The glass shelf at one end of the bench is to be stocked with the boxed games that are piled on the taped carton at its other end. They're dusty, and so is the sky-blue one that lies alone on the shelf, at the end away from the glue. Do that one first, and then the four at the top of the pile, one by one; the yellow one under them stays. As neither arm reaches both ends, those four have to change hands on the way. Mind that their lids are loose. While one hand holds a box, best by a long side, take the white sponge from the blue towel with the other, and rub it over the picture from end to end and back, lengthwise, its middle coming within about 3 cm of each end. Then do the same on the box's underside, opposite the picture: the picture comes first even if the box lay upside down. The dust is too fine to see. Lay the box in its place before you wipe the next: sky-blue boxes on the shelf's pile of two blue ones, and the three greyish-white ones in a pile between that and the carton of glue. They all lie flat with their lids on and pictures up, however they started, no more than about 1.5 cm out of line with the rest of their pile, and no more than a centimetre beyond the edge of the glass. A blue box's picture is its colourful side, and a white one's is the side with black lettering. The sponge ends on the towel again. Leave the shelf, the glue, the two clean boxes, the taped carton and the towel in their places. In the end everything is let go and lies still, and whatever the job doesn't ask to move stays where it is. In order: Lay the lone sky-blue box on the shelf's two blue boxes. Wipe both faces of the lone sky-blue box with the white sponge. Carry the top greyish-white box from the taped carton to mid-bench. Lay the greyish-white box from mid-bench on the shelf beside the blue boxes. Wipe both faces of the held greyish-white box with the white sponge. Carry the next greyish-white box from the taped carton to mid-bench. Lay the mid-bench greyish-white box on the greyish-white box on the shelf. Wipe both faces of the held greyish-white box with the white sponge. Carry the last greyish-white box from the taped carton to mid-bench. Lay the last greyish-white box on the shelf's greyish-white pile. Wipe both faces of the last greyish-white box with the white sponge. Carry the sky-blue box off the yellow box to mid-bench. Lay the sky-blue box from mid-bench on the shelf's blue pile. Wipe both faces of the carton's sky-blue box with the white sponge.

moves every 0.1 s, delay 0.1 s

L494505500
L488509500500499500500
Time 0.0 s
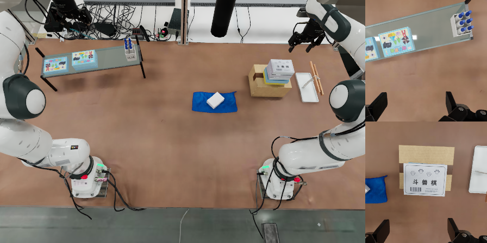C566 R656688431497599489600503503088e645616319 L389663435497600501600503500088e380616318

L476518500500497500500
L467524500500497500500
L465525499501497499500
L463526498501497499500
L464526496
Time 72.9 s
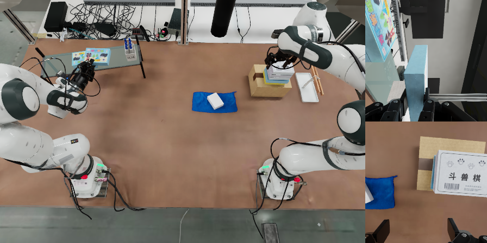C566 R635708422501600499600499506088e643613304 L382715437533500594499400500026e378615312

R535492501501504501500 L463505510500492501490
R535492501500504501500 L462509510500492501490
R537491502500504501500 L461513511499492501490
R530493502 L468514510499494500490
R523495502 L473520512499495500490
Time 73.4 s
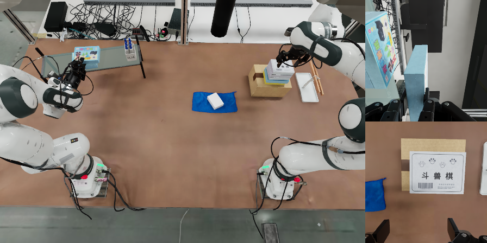C566 R649706422500600499600500500088e644613304 L369714439523499597500400499026e376615312

R515497502501501500500 L477523512499495500490
R511498503 L479525512499496500490
R510499503 L481524512499497500490
R510499503500501500500 L483521511500497500490
R509499503 L486518511
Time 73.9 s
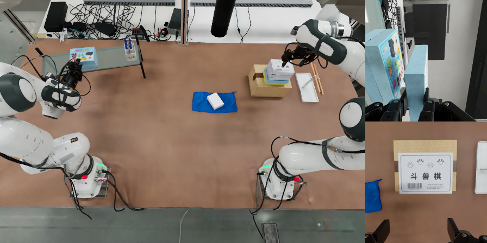C566 R654705423499600500600501499088e645613304 L363719440518501598499400501026e374615316

R507499503 L488517510
R505500503 L489517509501498501490
R504500502 L489517508
R504501502 L489517508
R504501502 L491515507
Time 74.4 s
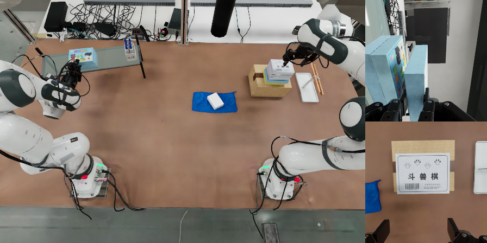C566 R655704423499600500600501498088e645613304 L360721441516501599500400501026e371616320

R504501502 L493512507
R504501502 L495511507
R504501502 L496510506
R503500502 L496509506
R501500502 L496509505
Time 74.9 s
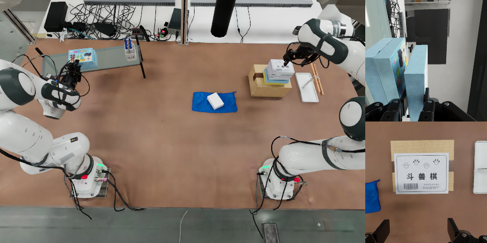C566 R656704423499600500600501498088e645613304 L359722442516501599500400501026e371617321

R499500502 L496510505
R498500501 L496510505
R497499501 L496510505
R497499501 L496510505
R497499500 L496510505
R497500500 L496510505
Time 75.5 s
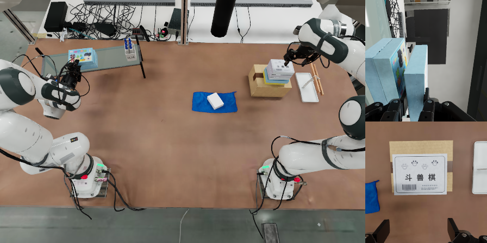C566 R656705423499600500600501498088e645613305 L359723442516501599500400500026e370617322

R497500500 L497508504
R497500500 L498505503
R497500500
R497500500 L501498500
R498500500 L502496498
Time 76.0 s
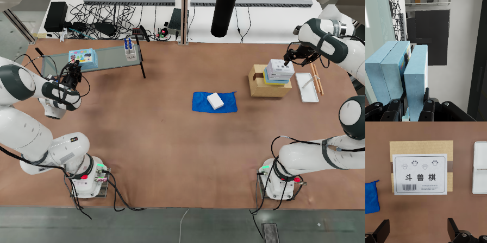C566 R656705423499600500600500498088e645613305 L357726444515500599500400500026e368619326

L502496498
L502496498
L502496498
L502496498
L502496497
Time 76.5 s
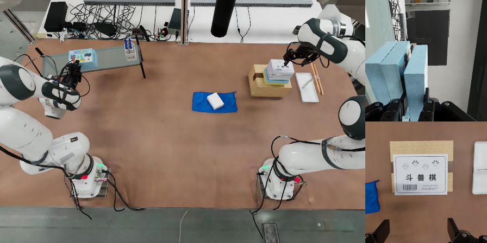C566 R656705423500600500600500498088e645613305 L357726444515500599500400500026e368619326

L502496497
R499502507500500500466 L503498498
R499505515500500500466 L503499498500500500490
R500509529500500500467 L503501498
R500513541500501500483 L503503498
R500515546 L504504498
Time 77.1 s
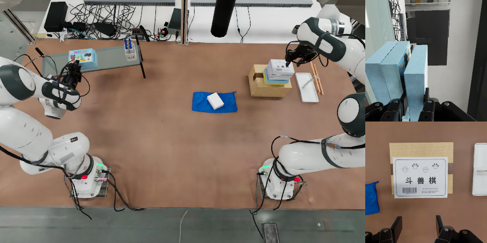C566 R656705426500600499600500498055e645614309 L357726444515500599500400500026e368619326

R500517551 L504505498
R499517553 L503507498
R498516555 L503507498
R498516556 L503506498
R498517556 L502505498
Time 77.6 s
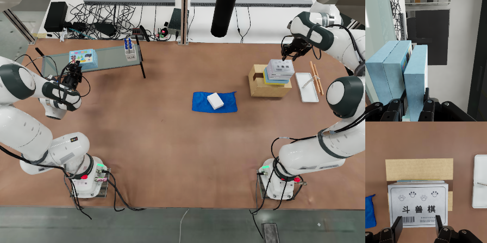C566 R657712442501600498600499498054e644618325 L358727444515500599500400500026e367619327

R499517553 L502504498
R499523548 L502503499
R498528543 L501503499
R498530528 L501502499
R497529515502501502500 L501502499
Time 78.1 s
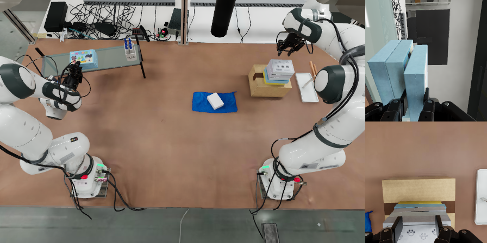C566 R658722458501600498600499497054e644625341 L358728444515500599500400500026e367619328

R496520498503501502500 L501502499
R496510487503501502500 L501502499
R495502484503500502500 L501502499
R494497480503500502500 L501502499
R494493478503500502500
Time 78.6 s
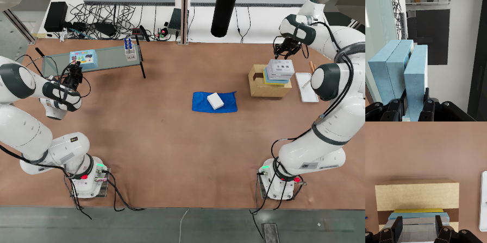C566 R659729458501600497600499497054e644627344 L358728444515500599500400500026e367619328

R494493477503500502500
R494494480503500501500
R495495481503500501500
R495496482
R495496483
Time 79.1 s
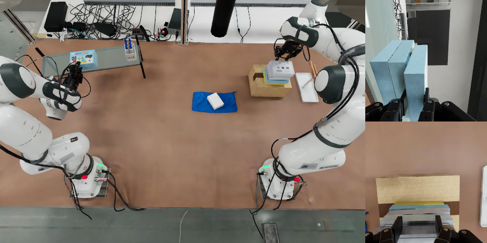C566 R658728453500600498600499496054e644624340 L358728444515500599500400500026e367620328

R496496484 L502499499
R496496485 L502499499
R496496486 L502499499
R496496489 L502499499
R496496491 L502499499
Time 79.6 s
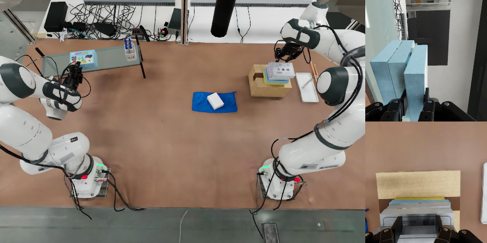C566 R658728450500600498600500496054e644623337 L358728444515500599500400500026e367620328

R497496492 L502499499
R497496493
R497496493
R497496494
R497496494
R497496494
R497496494
R497496494
R497496493
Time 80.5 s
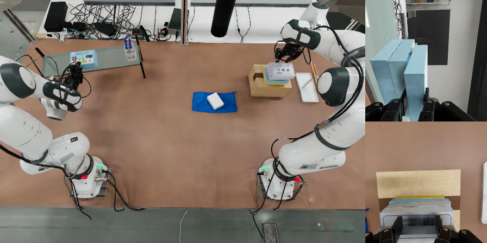C566 R658728449500600498600500496054e644622336 L358728443515500599500400500026e367620328

R497496494
R497497496
R498499498
hold
hold
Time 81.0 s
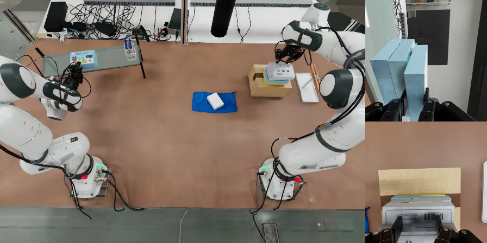C566 R657727448500600500600500496054e644621333 L358728443515500599500400500026e367620328

hold
hold
hold
hold
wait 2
R502500501
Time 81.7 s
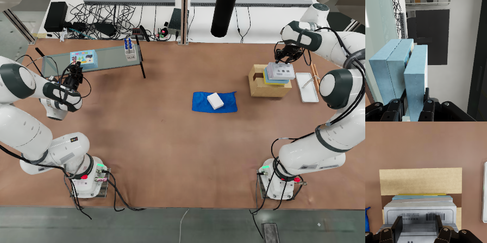C566 R656727448500600500600500497054e644621333 L358728443515500599500400500026e367619328

R502500501
R502492502500501501513 L499501501500499500540
R501484503501501502513 L499501501500499500540
R501469502503504505513 L500501500500499500540
R501456500505505509500 L501501500500500500540
R500460498504505509500 L501502500499500500540
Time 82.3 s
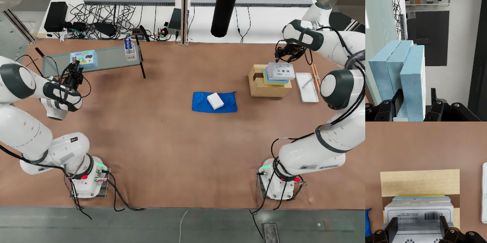C566 R657723448498600503600502495068e644620331 L358728443514500599500400500053e367619328

R502464489506507513500 L501502500499500500529
R503471483508508516500 L501503500499500500516
R505481475510510520500 L501503499
R508487469512511521500 L502504499
R508492466513512521500 L503504497
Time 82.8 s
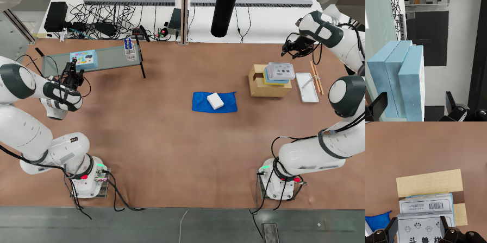C566 R658712446482597514597520486068e646617321 L358727443514500599500400500088e367619327

R506495464513512521500 L504503496
R504496465513512521500 L508503491
R503495467513512520500 L511502487
R504495468514513520500 L514502483
R504495470514513520500 L516501481
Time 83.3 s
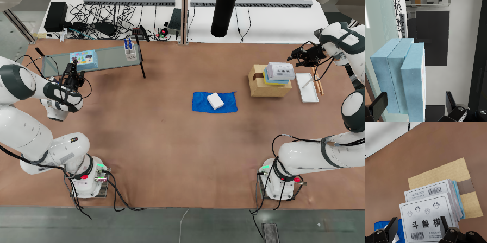C566 R661711435461586533585548477068e648614305 L359728442514500599500400500088e368619326

R505495470514513520500 L516500480
R505494471514513520500 L516499480
R505494473515513520500 L513498484
R505493475515513520500 L510497487
R505495477515513520500 L507497492
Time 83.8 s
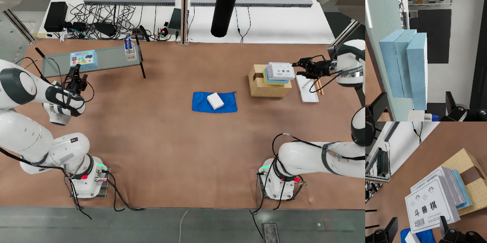C566 R663712424448567554565571474068e650614292 L364728435514502599500400502088e371617322

R505495478515513520500 L504498496
R504497481515512521500 L503498498
R502497483516512521500 L503499500
R503500487516512521500 L503499500
R503503491516512521500 L503499500
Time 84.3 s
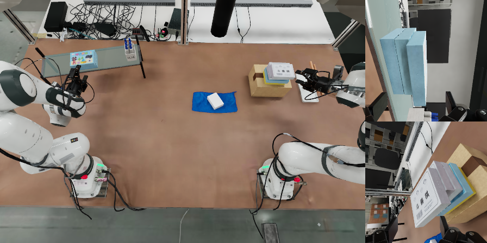C566 R665715416445542572540589478068e652615286 L365728434514502599500400502088e372617321

R504508495516513520500 L503499500
R506513500514512518500 L503499500
R507514504510509513500 L503499500
R509516507508507510500 L502500500
R509515510507506508500
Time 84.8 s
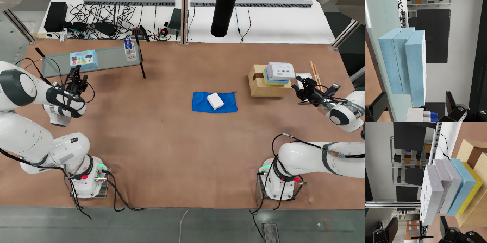C566 R664719411449515585514599490068e656615290 L365728434514501599500400501088e372617321

R510513510506506506500
R510513509505505505500
R509512508505505504500
R509510508505505504500
R509510507505505504500
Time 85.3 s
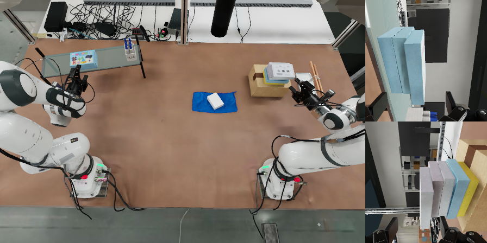C566 R664724412453505588503600496068e657615306 L366727434514500599500400500088e372617321

R509508507505504503500
R509506506504503501500
R509503506503503500500
R510500507502502499500
R510497507503502499500
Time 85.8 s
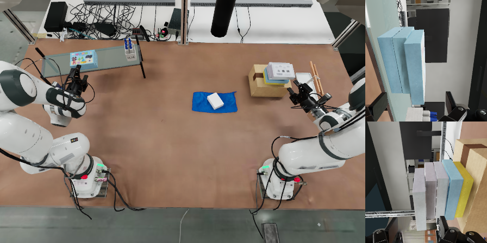C566 R664727411455501589499600498068e657616315 L366727434514500599500400500088e372617321

R509496508503502499500
R509496508503502499500
R509497507503502499500
R508497507502501499500
R508497507502501499500
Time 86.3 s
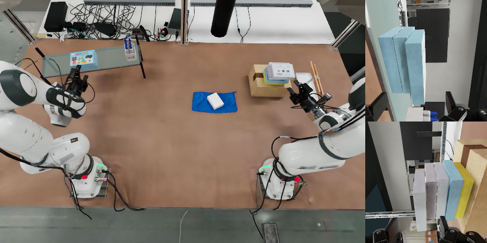C566 R664727412456501590498600498068e657616315 L366728434514501599500400501088e371617321

R508498507502501498500
R508498507502501498500
R508498507502501498500
R508498507502501498500
R508498507502501498500
R508498507
R506499505
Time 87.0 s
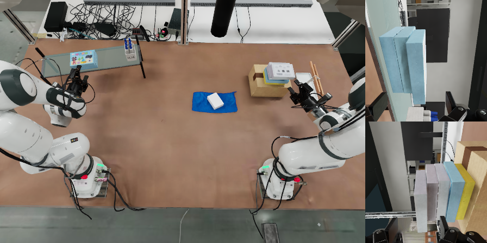C566 R665726412456501590499600499068e657616315 L366728434514501599500400501088e371617322

R504500503
R502501501
hold
hold
hold
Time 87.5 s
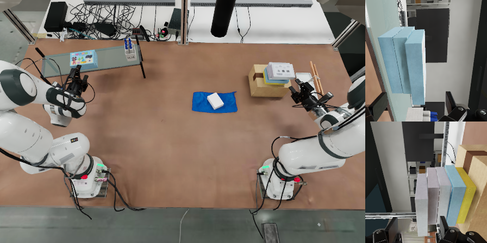C566 R666726413456500590500600500068e657617317 L366728434514500599500400500088e371617322

hold
R497501504 L500501500500500500460
R495501507 L500501500500500500460
R490502516 L500501502500500500460
R487503521 L499501503500500500460
R487503519 L499501503500500500460
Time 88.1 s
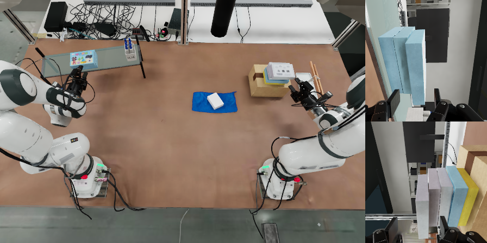C566 R666726416457499590500600501068e657617318 L366728434514500599500400500052e371617322

R487504518 L500501503500500500460
R490504516 L500501503500500500464
R492503515 L500501502500500500480
R493503514 L500501502500500500491
R494503511 L500501502
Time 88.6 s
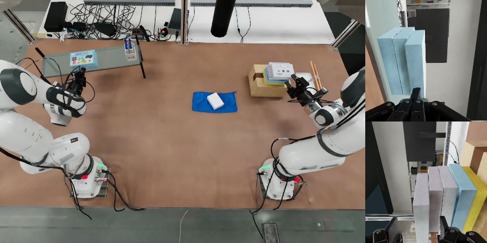C566 R662726422457499590500600501068e655618322 L365728435514500599500400500000e371617323

R495503510 L500501502
R495503510 L500501503
R496503509 L500501503
R496503506 L501502504
R497503504 L501502504
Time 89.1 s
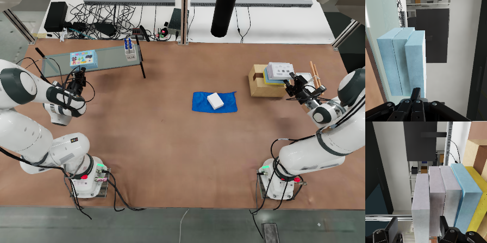C566 R660726425457499590500600502068e654618324 L365728436514500599500400500000e371617323

R498503503 L501502504
R499503502 L501502504
R499503502 L502501503
R499503502 L502501502
R499503502 L502500501
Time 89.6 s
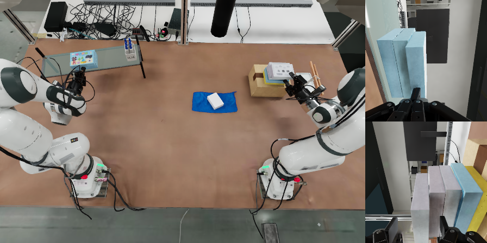C566 R660726425456499590500600502068e654618324 L365728437514500599500400500000e370618324

R499503502 L502500501
R499502502 L502500500
L503500500
L503500500
R502499500 L503500500
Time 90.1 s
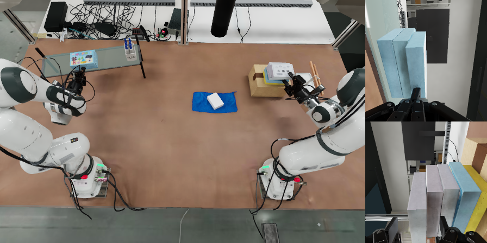C566 R659727426456500590501600500068e654618324 L365728437514500599500400500000e370618324

R502499500 L503500500
R502498500 L503500500
R502498500 L502500500
R502498500 L502500500
R502498499
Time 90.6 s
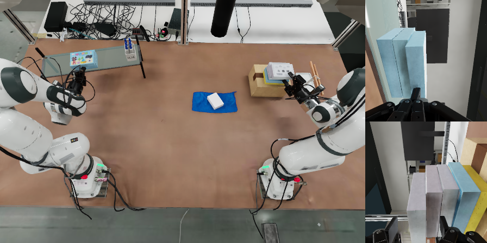C566 R659727426456500590501600500068e654618324 L365728437514500599500400500000e370618324

R501498499
R501498499500501501460 L501500502
R501498499500501501460 L500500504
R501498499500500501460 L499500508
R501498499500500501460 L498500513
R501498498500500501464 L497501516
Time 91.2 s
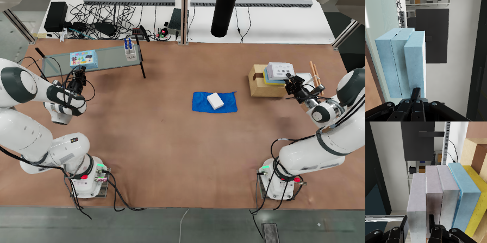C566 R660727426456500590501600500031e654618324 L365728438514500599500400500000e370618325

R501498498500500501472 L497502517
R501498498500500501475 L498503515
R501498498500500501475 L498504514
R501498498500500501475 L498503513
R501498498 L498503513
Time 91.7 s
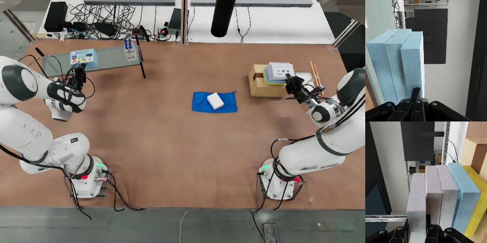C566 R660727426456500590501600500025e654618324 L364727442514499599500400499000e369619327

R501498498 L498503510
R501498498 L498503509
R500498498 L498503508
R499498499 L498503507
R498498499 L498503505
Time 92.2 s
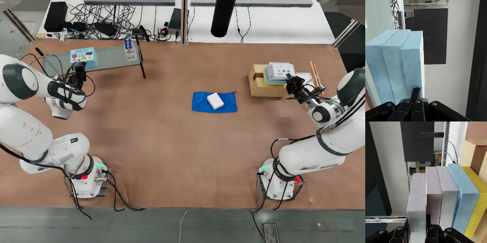C566 R660727426457500590500600500025e654618324 L364727445514499599500400499000e369619329

R498498499 L498503504
R498498499 L499503503
R498498499 L499502503
R498498499 L499502503
R498498499 L499502502
R498498499 L499502502
R498498499 L499502502
R498498499 L499502502
R498498499 L499502502
R499499499 L499501502
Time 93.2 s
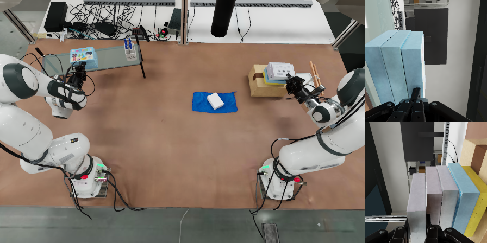C566 R660727426457500590500600500025e654618324 L364728446514499599501400499000e369620329

L499501502
hold
hold
hold
hold
R500493499 L501497494
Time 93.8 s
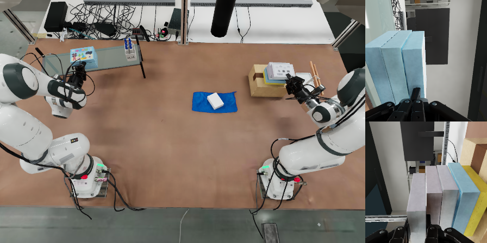C566 R660727426456500590500600500025e654618324 L363728446514500599501400500000e369620329

R500488498 L503494488
R494477497501499500490 L513488479500502499500
R490468495500498500490 L523481470500505500500
R490471495 L522480471500505500500
R479474494501496500490 L533478474501508500500
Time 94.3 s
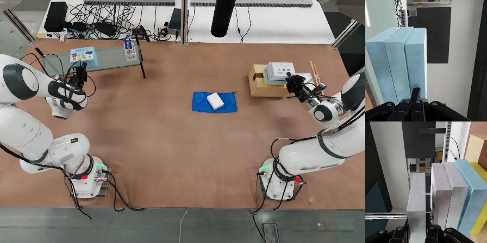C566 R658722425454500589500600500025e654617318 L366728444515501599499400501000e370619328

R467481494501493500490 L542480480501511501500
R459488494500491500490 L548483484501513501500
R453496495499490500490 L552487488500516501500
R450500496498489500490 L553490490500517501500
R447502496498488500490 L552491492500517501500
